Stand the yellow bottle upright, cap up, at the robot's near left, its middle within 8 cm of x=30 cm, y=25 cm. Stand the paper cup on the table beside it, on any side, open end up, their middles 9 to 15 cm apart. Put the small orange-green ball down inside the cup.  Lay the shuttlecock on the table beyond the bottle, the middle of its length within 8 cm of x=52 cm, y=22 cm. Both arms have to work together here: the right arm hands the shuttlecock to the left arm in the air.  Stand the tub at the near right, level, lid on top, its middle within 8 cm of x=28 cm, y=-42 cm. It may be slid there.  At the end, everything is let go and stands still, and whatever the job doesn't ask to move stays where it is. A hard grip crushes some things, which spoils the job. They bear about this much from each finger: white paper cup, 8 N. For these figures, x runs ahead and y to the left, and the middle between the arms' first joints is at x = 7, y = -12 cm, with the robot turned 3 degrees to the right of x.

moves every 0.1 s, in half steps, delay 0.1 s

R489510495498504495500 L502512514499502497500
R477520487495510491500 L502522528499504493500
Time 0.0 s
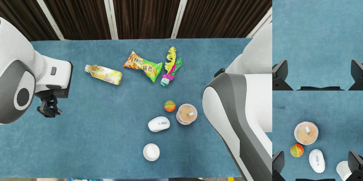C569 R561638292502600498501498400085e559553175 L436638295500600498498498400085e433551180

R448550470491524478500 L506554565496510485500
R423578453486534469500 L509582596494516475500
R403604439482542460500 L513608624492520470500
R392616434480548455500 L513622642489520468500
R386620432480552455500 L513630651488522470500
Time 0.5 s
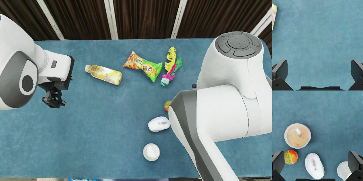C569 R548649284520597490481493402085e554551179 L438649309514599499489500401085e432548198

R382620432479552456500 L513632657488522470500
R381618433476554457500 L513632662490524471500
R378614434474554456500 L512632664491524469500
R375612437474556458500 L510632663492524470500
R373612441472556457500 L509632660492524470500
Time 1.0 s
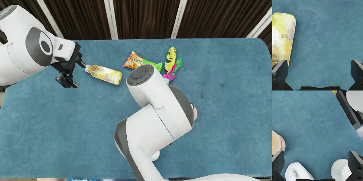C569 R528669270540587472449496414085e548547201 L441671334533594492477499403085e433550237

R388602452473550460500 L509620642490524471500
R401594461474546463500 L507606628491522473500
R424574474478536472500 L507578599493518477500
R444556482482526478500 L508556575494514481500
R465532490487516485500 L509530546496508485500
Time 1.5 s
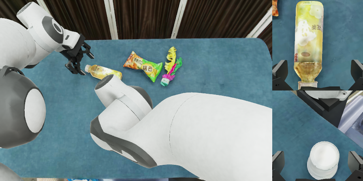C569 R511684262545574451428499431085e546550235 L441689354543589484466499406085e434564265

R482514496492508489500 L507512526496506489500
R493504501497502492500 L506502514498504490500
R501498503499500493500 L506500505497504492500
R504498502499498493500 L505500503497502492500
R504498502499498493500 L506504501497502492500
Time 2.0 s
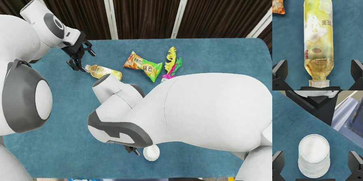C569 R509686262545572447425498434085e545554244 L442690358545588483465500406085e434568270

L504506502
L502506501
R500504500 L502504501
hold
hold
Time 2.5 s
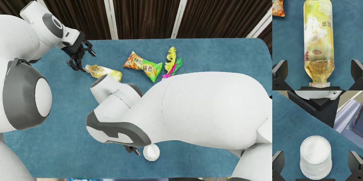C569 R509686262547571447426500433085e545554245 L442691358547586482464500407085e433570271

hold
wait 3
R505506494 L504508495
R510514489 L511518492
R523532476 L525540485501496503500
R533550465 L536562480
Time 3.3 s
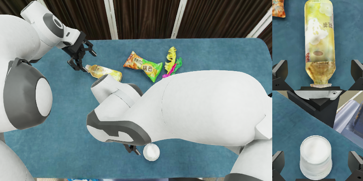C569 R510687261548570447426500433085e545555246 L444691357548586481464500407085e433570272

R537560460 L539574479503496504500
R537562460 L538578481502496505500
R534558461 L532572484504498506500
R531554464 L528566489504498506500
R523544471 L520554492505498504500
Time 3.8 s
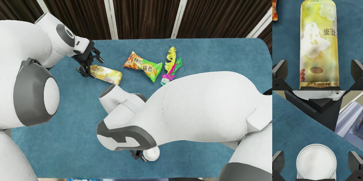C569 R516696255548569446426500433085e545556248 L451703354549585481465498406085e435573275

R518536476 L513542495505498504500
R511524486 L504528497506498505500
R506518492 L498518499506498505500
R502512496 L498512499506500505500
R502512496 L498508499506500505500
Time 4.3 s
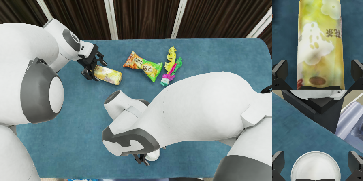C569 R518699252548569446426500433085e545556250 L453707354549585481466499406085e436575276

R502510496 L498508499505500507500
R502510496 L496508498504498506500
R504508497 L500508496
R504504497 L498504495
L497500496
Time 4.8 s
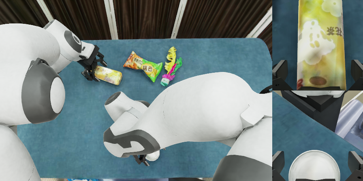C569 R518700252547570447426499433085e545556250 L453709354547586482466499406085e436575276

L498496499
R501498503 L498494499
R501496503 L498494499
R501496503 L498494499
L499496497
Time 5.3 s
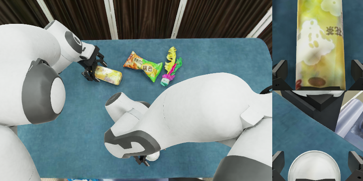C569 R518701252547571447426500433085e545556249 L453709354547587483466500406085e436575276

hold
hold
hold
hold
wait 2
R500500500500500500467 L499500502500500500460
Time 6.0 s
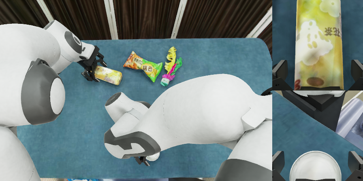C569 R519700252547571448426500433085e545556249 L453709353547587483466500406085e436575276

R500500500500500500467 L499500502500500500460
R500500500500500500470 L499500502500500500460
R500500500500500500479 L500500500500500500460
R500500500500500500488 L500500500500500500460
L500500500500500500460
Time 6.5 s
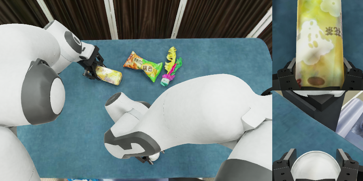C569 R519700252547571448426500433051e545556249 L453709353547587483466500406052e436575276

L500500500500500500460
L500500500500500500460
L500500500500500500460
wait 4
R500484500 L500486500
R500470500 L502470501
R499444502501500503500 L498442495501498503490
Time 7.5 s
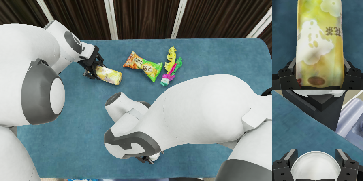C569 R519700252548571448426501433051e545555246 L453708353547587483467500406052e437573274

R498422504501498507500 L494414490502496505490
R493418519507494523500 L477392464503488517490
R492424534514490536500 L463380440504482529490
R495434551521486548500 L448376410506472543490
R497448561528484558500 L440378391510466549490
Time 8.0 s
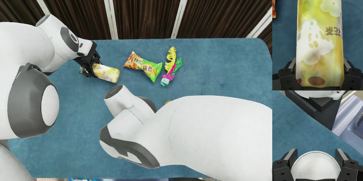C569 R515689257538579452428493431051e546549230 L448696350537592488475497403052e437564264

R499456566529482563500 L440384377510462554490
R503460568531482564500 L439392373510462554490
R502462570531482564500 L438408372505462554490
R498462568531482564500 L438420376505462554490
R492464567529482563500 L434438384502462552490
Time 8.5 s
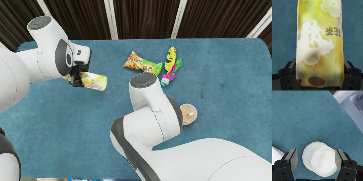C569 R513681271506595471442479422051e548546207 L435680328503600493501493400052e436549238

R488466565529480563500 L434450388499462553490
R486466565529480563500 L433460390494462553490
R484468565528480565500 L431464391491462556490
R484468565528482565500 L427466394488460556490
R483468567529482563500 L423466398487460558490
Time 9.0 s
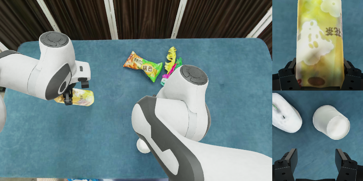C569 R511674285468594487461474412051e554545200 L424676307473595484528492404052e432545223

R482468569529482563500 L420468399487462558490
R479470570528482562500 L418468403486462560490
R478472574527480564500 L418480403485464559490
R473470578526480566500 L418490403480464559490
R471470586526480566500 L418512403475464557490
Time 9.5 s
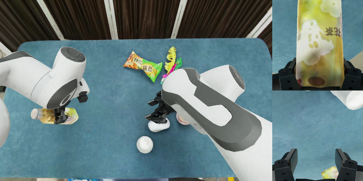C569 R509667294437578497478479405051e558545205 L413675288452581466551494414052e433545221

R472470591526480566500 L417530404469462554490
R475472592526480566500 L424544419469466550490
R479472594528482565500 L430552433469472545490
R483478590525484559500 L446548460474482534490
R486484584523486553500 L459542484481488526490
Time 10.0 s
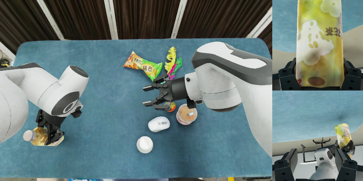C569 R504658308410544498498491400051e560546223 L402685267444558441572498430052e435548235

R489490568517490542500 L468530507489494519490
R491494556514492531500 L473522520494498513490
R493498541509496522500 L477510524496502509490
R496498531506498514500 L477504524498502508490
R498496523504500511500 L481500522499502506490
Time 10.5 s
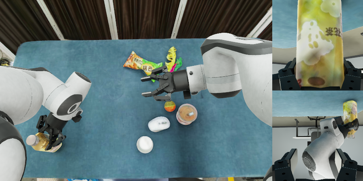C569 R503658314405530496504498400051e559549236 L401689265443552436574499433052e437552246

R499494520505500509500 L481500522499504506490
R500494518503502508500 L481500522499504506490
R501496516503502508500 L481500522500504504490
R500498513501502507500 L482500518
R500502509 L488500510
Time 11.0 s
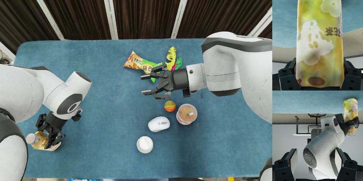C569 R503657316404527496504499400051e559550238 L399689267441551437573500432052e437552247

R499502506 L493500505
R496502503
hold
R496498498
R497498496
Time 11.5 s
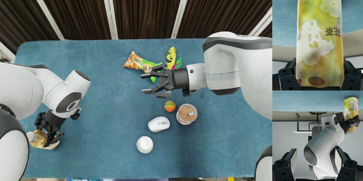C569 R503657317403526496503499400051e560550240 L398689268441550437573501432052e437553248

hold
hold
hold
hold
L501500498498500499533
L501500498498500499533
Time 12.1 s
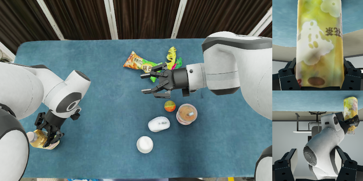C569 R503657317403526496504499400051e560550240 L398689268441550437573501432052e437553249

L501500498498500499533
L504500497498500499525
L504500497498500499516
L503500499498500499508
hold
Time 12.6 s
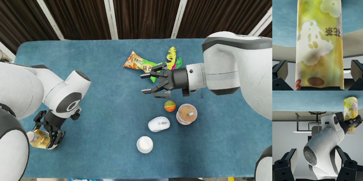C569 R503657317403526496504499400051e560550240 L398690268441550437573500432084e437553249

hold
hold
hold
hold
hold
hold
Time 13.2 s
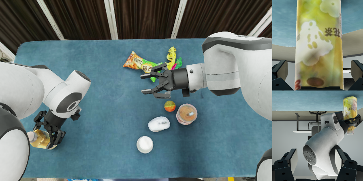C569 R503657316403526496504500400051e560550240 L398689268441550437573500432084e437553249

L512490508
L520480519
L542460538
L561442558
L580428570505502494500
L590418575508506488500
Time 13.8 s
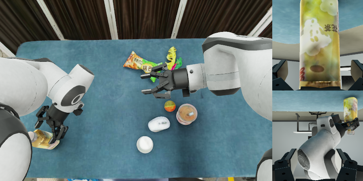C569 R503657316403526497503500400051e560550240 L403685273441549436573499432084e438553248

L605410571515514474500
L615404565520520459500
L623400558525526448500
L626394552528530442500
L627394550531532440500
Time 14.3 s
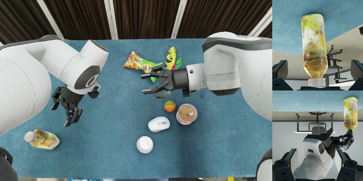C569 R503657316403526497503499400051e560550240 L426668289447568448563490423084e439548234

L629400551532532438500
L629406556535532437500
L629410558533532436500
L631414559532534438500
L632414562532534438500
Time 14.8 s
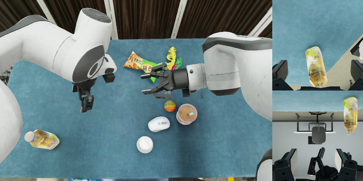C569 R503657316403526497503499400051e560550240 L450649300470591471541485410084e435545214

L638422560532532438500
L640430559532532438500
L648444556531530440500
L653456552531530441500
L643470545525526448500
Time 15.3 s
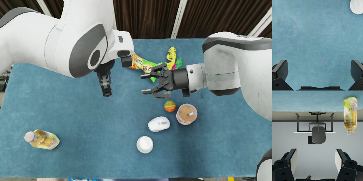C569 R503657316403526497503499400051e560550240 L478637311503600491516491402084e433545208

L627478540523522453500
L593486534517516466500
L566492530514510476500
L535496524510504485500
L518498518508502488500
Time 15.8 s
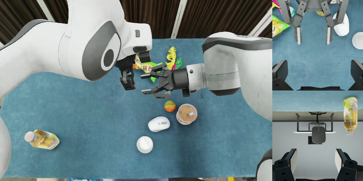C569 R503657316403526497503499400051e560550240 L496634315522597498504498400084e433545209

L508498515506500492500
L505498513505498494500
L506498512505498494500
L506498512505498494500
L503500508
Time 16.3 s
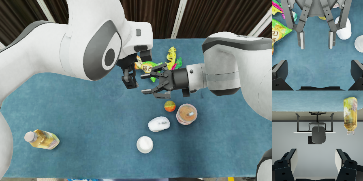C569 R503657316403526497503499400051e560550240 L497633316525597500503499400084e433545210

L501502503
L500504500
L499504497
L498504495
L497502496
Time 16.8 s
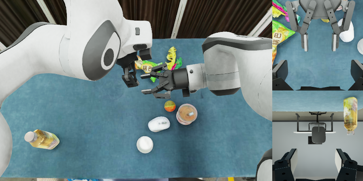C569 R503657316403526497503499400051e560550240 L497633317526597501504500400084e432545210

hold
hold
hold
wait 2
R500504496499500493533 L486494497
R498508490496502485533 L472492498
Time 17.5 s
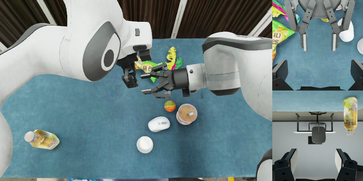C569 R503657317404526497503499400054e559550238 L497634317526597501504500400084e432545209

R497516474491506469531 L435488497
R495524455485508453522 L404484496
R493528437481510442513 L375480493
R494526426480510435500 L359476487
R497526423480512432500 L354474485496502505500
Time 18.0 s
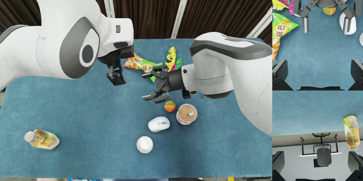C569 R502663313415552498496490401085e558547229 L482631319528596503504501400084e429545205

R500528422478514431500 L355474483497502507500
R504532424478514431500 L357474484497502507500
R505536427478514431500 L358476485497502507500
R507540430478514431500 L358478485497502507500
R509542431479516430500 L358476485495502506500
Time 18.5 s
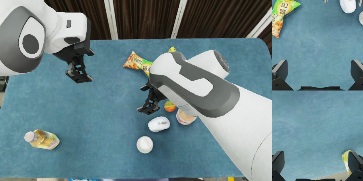C569 R500668301446584494481481404085e555545214 L456627318529596503505502400084e424546199

R510544434479516430500 L371478486495502506500
R509546435479516430500 L385476489495502506500
R510546438479516430500 L413478491494502508500
R513544442478516431500 L436482494494502508500
R512544444473516431500 L461486494494502508500
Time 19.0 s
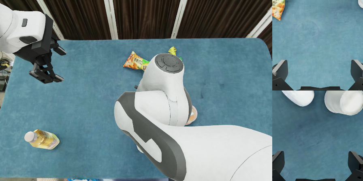C569 R499674289487598487463483408085e551545212 L438624317529596504505503400084e423547196

R509544449471518431500 L474490494494502508500
R507546453471518431500 L478492494494502508500
R503548453470518430500 L481492493493502510500
R500548453470518430500 L481492493494502508500
R499548453468518429500 L481492493494502508500
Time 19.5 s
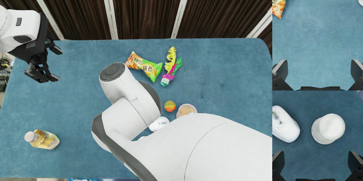C569 R501679278527593474448492415085e546548224 L437624317529596503504502400084e422547196

R496546458470516434500 L484494497495500506500
R496544462473514440500 L489496499496498505500
R498536477478510454500 L495500502
R503528486482508464500
R508518497487504476500 L503504504
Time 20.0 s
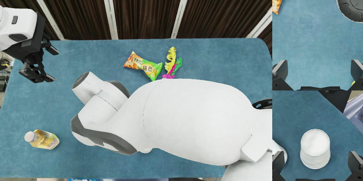C569 R498685270551576460439499421085e539555243 L434622316526596501503501400084e423547196

R512510503490502484500 L504504502
R514504507493500488500
R515502505494500490500
R515500505495498491500
R516502503495498491500
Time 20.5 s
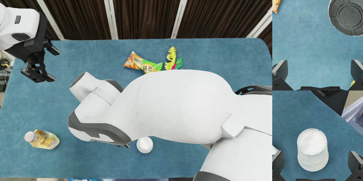C569 R498686270553573457438500421085e537558248 L435623317526597501504500400084e423547197

R514504503496498494500
R508506502
R504504500
hold
hold
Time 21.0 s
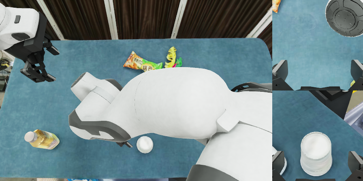C569 R500687270556570456439500421085e536559250 L435623317526597501504500400084e423547197

hold
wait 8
R509506495
R517512488
R532530475
R548546465
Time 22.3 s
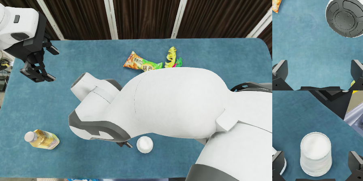C569 R501687269556570456439500421085e536559250 L435623317526597501504500400084e423547197

R551556463
R553558464
R547556467
R543552472
R535542479
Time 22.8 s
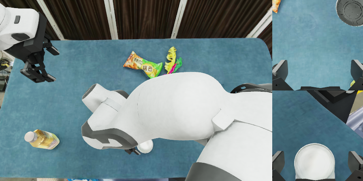C569 R509696263557569456439500421085e537559250 L435623316526597501504500400084e423547197

R527536482
R516526490
R509518495
R504514500
R502512501
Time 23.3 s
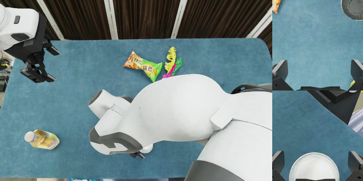C569 R512699261557569456439500420085e537559250 L435623316526597501504500400084e423547197

R502512501
R503512499
R504510500
R503506499
hold
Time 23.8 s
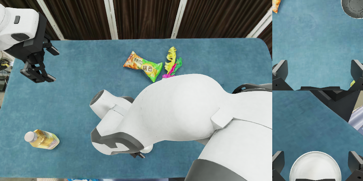C569 R513700261556571457439500421085e537559250 L435623316526597501504500400084e423547197

hold
hold
hold
R498498499501500498467
R498498499501500498467
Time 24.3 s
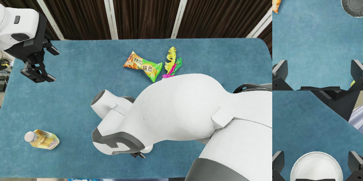C569 R513701261556571457438500421082e537559250 L435623317526597501504500400084e423547197

R498498499500500500470
R499498497498500499479
R498498499498500499488
hold
hold
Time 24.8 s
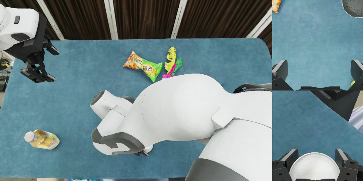C569 R513701261556571457439500421051e537559250 L435623317526597501504500400084e423547197

hold
hold
hold
hold
hold
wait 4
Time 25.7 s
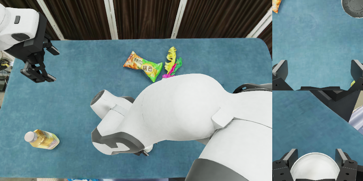C569 R513700261556570457439500421051e537559250 L435623317526597501504500400084e423547197

hold
hold
hold
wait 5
R500484500
R500470500
